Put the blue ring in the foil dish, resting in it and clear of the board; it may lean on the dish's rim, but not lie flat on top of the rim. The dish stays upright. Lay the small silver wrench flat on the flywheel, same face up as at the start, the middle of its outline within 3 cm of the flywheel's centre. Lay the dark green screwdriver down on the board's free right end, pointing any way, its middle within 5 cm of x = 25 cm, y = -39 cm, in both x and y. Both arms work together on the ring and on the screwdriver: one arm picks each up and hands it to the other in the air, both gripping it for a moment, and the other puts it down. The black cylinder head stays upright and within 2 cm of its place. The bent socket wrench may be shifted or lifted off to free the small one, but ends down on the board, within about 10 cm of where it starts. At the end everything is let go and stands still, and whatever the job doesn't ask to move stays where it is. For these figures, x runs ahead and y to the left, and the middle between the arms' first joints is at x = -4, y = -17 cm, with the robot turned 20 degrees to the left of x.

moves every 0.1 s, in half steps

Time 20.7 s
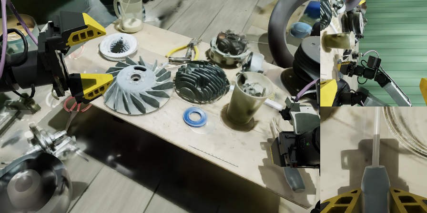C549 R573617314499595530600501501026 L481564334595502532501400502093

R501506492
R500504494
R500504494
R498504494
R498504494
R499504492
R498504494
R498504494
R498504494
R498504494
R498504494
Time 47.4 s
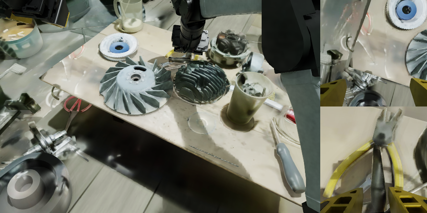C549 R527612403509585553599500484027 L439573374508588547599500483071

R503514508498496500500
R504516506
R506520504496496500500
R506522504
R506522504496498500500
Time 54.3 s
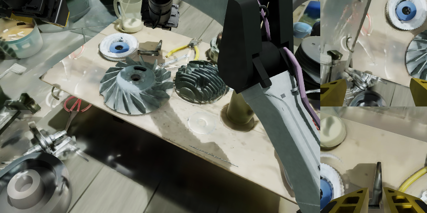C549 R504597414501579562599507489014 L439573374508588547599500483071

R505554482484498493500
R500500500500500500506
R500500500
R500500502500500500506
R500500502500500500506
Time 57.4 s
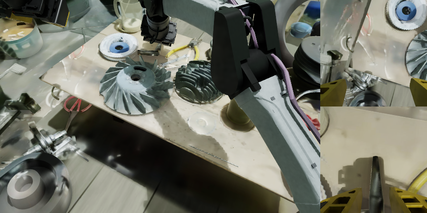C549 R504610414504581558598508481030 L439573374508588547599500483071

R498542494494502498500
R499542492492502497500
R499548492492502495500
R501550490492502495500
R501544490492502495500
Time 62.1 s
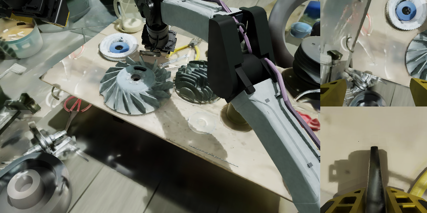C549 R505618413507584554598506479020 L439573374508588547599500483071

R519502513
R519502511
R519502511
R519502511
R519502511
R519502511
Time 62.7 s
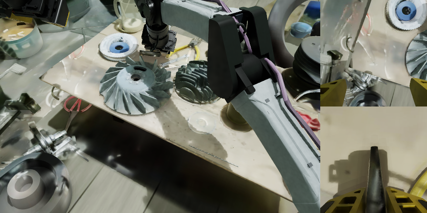C549 R505618413507584555598506479020 L439573374508588547599500483071

R519502511
R519502511
R519502511
R519502511
R517502509
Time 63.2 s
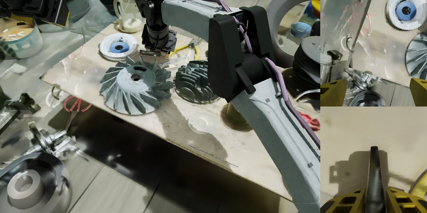C549 R505618414507583555598506479020 L439573374508588547599500483071

R518504507
R518502507
R516504507
R516502505
R516502505
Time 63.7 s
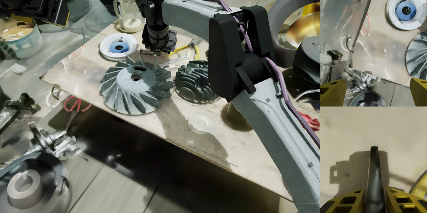C549 R505618414507583556597506479020 L439573374508588547599500483071

R516502505
R514502503
R514504501
R512504501
R512504499
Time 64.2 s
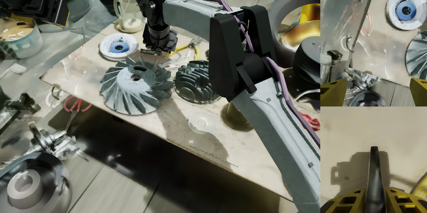C549 R506618415507582556597507478020 L439573374508588547599500483071

R512504499
R512504499
R510504499
R510504499
R510504497
R510504497
R510504497
R508504497
R508504497
R510504497
R508504497
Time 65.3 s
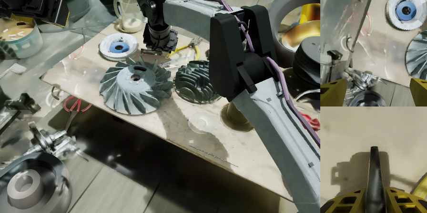C549 R506618415507582556597507478020 L439573374508588547599500483071

R508504497496500498514
R508504497496500498507
R508504497
R504504496
R498504494
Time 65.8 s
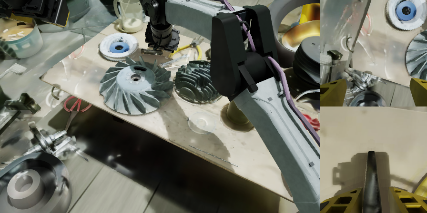C549 R508617416507582557597507477027 L439573374508588547599500483071

R497504492
R496504494
R494484496500498500500
R494462498504498502500
R492442501508498505500
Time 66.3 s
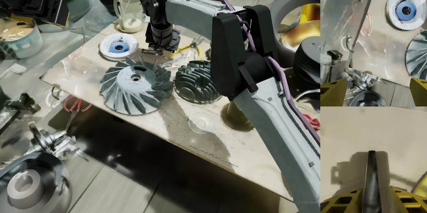C549 R508617415508583556597507477027 L439573374508588547599500483071

R490422505512498507500
R489402507516498507500
R487382509517500509500
R506378502513508511506
R522372498511516513506
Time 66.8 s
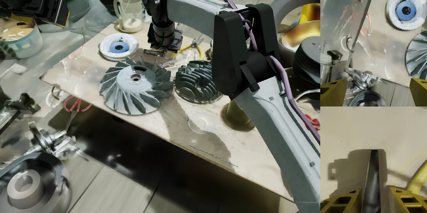C549 R511617413510585552597503476030 L439573374508588547599500483071

R534382494507522515511
R538390495507526515508
R534402496507524515500
R518406501511518513500
R504404502513514513506
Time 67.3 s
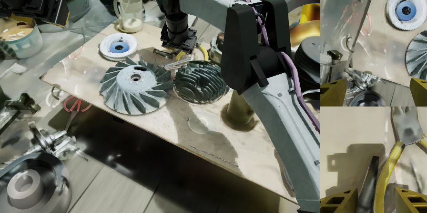C549 R521616409516589542593501462040 L439573374508588547599500483071

R498404504513512513506
R498406506513510513500
R495410508515510511500
R493418512517508511500
R495420512517508511500
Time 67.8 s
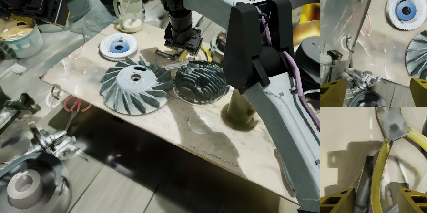C549 R524615407518591538590500457045 L439573374508588547599500483071

R499420510515510511500
R501422510513508509500
R499422510514506507500
R499422510514506507500
R493428514516504507500
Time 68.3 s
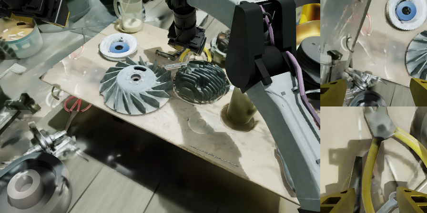C549 R527614405519592533589498454045 L439573374508588547599500483071

R481428517520502507500
R470426524523500510500
R472428528525500510500
R472430526523500510500
R476438522520498507500
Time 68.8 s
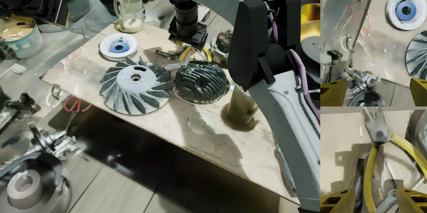C549 R526608407517591538588503453045 L439573374508588547599500483071

R485462515514498505500
R495490508
R504512500
R506522494494500498500
R507520492494500498500
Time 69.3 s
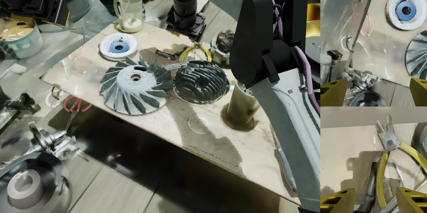C549 R524603409515589544588508453045 L439573374508588547599500483071

R504516494494500498500
R504516494
R502512496
R500510498
R500510498
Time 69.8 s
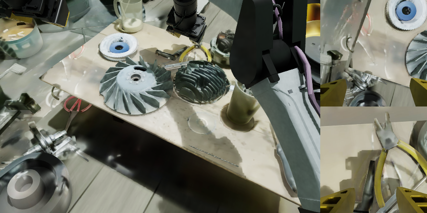C549 R525603408515589543588507453045 L439573374508588547599500483071

R500512500
R500516498
R500518498
R500514498
R500508500
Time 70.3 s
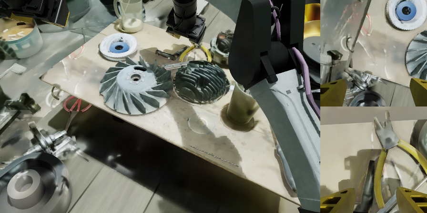C549 R525605408516590542588506453045 L439573374508588547599500483071

hold
hold
hold
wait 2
R504502498496490500495
R506508496492480499495
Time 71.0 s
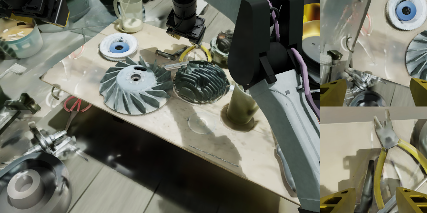C549 R525605408516590541589505455042 L439573374508588547599500483071

R506512494490474499490
R508512495488470501490
R506502498490470505490
R504492500492468505490
R502496498490464505490
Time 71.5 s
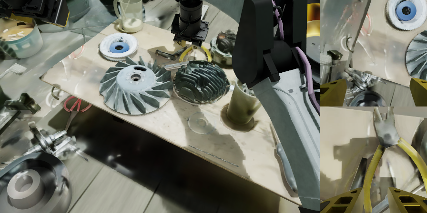C549 R527610407511593535595500468024 L439573374508588547599500483071

R500504494486462505490
R499512492486468505490
R499524492486476505491
R499538486486484503493
R497540484486488501495
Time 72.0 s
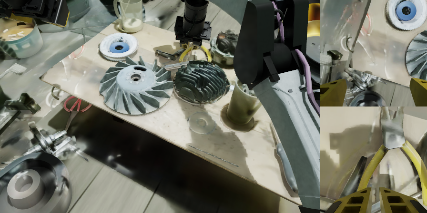C549 R528612407506595531598500481006 L439573374508588547599500483071

R497534486490492501500
R497526490492494503500
R497526490492496503500
R497526492494496504500
R497530492492496503500
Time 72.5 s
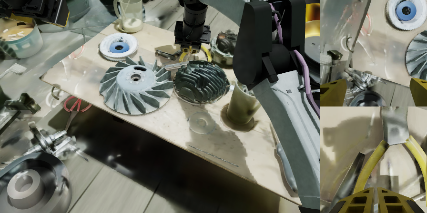C549 R528615406507596529598498483003 L439573374508588547599500483071

R497532492492496503500
R496526494494496504500
R496514496496496504500
R496506498498496504500
R496506498498496504500
R496506498
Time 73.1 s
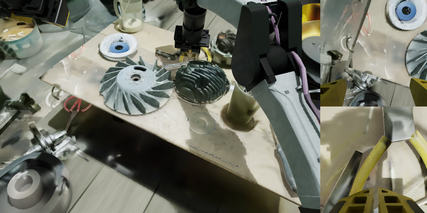C549 R529618405507596527599497483003 L439573374508588547599500483071

R496506498
R496506498
R498504498
hold
hold
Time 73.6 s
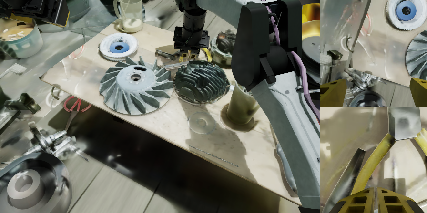C549 R528619405505596526599499485003 L439573374508588547599500483071

hold
R496498502
R490494505502498500500
R481494507504498500500
R478494506506496498500
R474496506506496498500
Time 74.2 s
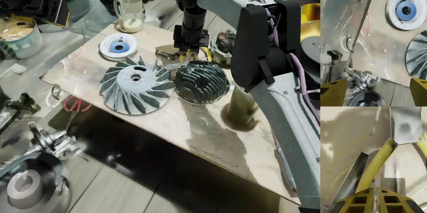C549 R527618406504596527599500485003 L439573374508588547599500483071

R469496508508496497500
R463496512512496497500
R459498511512494497500
R461500511510496499500
R461500509510496501500
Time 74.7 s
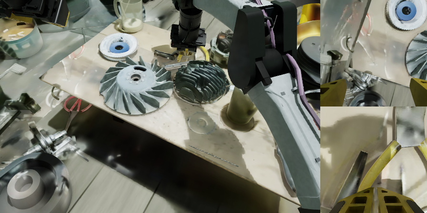C549 R526617407506595531599498486003 L439573374508588547599500483071

R459500509510496501500
R459502507510496501500
R457504507510494501500
R455504507510494501500
R455504507508494503500
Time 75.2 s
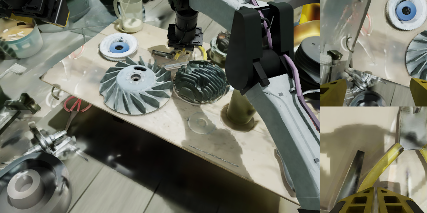C549 R524617409508593535599497487002 L439573374508588547599500483071

R458502503506494504500
R462504501506496504500
R466504500504496504500
R466506500504496504500
R468506498502496504500
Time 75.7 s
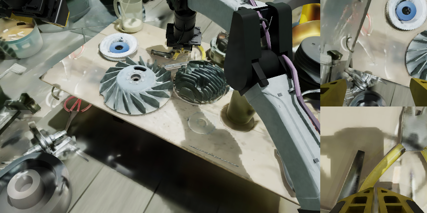C549 R523617410508593536599497487002 L439573374508588547599500483071

R468506498
R470506498
R474506496
R482508497
R494510496
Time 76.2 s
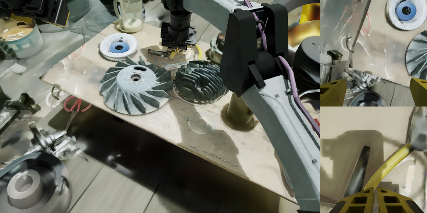C549 R518616410505592539599499489002 L439573374508588547599500483071

R502512496
R506512496
R506512496
R506512496
R506512496
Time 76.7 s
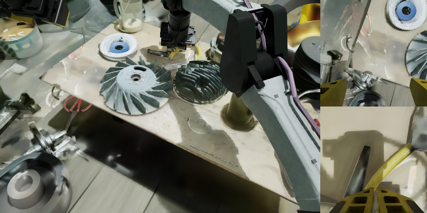C549 R518616410505592539599499489002 L439573374508588547599500483071

R506512494
R506510494
R506512494
R506512494
R506490498500500500500
R506468500504500502500
R506446504510500503500
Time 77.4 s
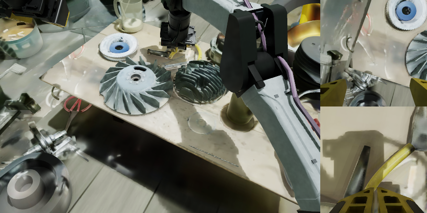C549 R518616410505592539599499489002 L439573374508588547599500483071

R504422506514500505500
R503402510518500505500
R503378520524500508500
R502378522524502508500
R504378524524502506500
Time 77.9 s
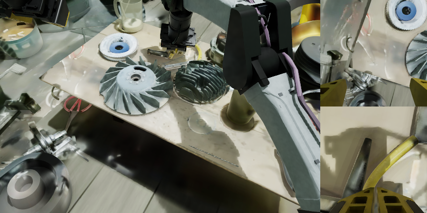C549 R517617408502593536599501490002 L439573374508588547599500483071

R506380524524502504500
R508380527526504504500
R512390525524504502500
R512394523522504500500
R513396521522504500500
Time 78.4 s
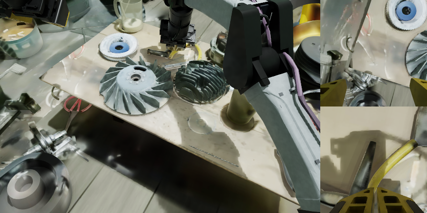C549 R516612409500592539599504490002 L439573374508588547599500483071

R511404519522504500500
R509428513516502499500
R505460508510502499500
R502498504
R502522500
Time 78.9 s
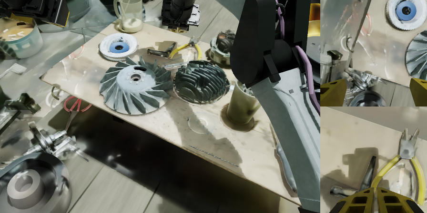C549 R517599411501588548599505489002 L439573374508588547599500483071

R500522500
R500522500
R498520500
R498520500
R498518500
R500518500
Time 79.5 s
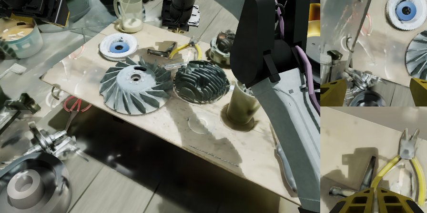C549 R517600411501588547599504489002 L439573374508588547599500483071

R500516500
R498508500
hold
hold
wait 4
R503498490496490500500
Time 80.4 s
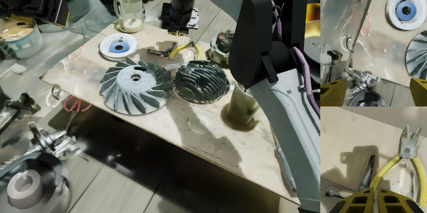C549 R517602411501589546599504489002 L439573374508588547599500483071

R507500480490480497500
R512502465482468497500
R517490459480462497500
R517476463484470497500
R512460465488470499500
